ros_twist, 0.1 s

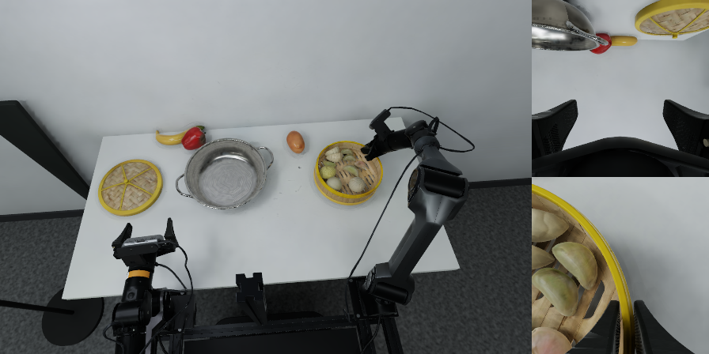R 460 -367 79, 40 35 -85, 66 -75 -1, 9. L 183 303 191, 97 6 -22, -6 100 -1, 100. Camera -97 1 914, 49 -2 -87, -6 -100 -2

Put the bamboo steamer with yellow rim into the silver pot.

right_twist: {linear: {x: -0.003, y: 0.022, z: 0.074}, angular: {x: 0.00, y: 0.00, z: 0.00}}
right_gripper: {position: 0.000}
left_twist: {linear: {x: 0.000, y: 0.000, z: 0.000}, angular: {x: 0.00, y: 0.00, z: 0.00}}
left_gripper: {position: 0.100}
